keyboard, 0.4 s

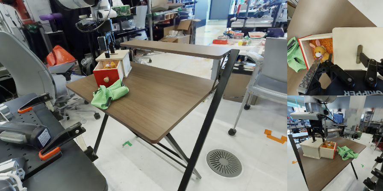R -192 204 794, 0 100 0, 15 0 99, 78. Camera 323, -5 50 86, 100 9 0

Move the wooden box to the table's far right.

> f7 x1
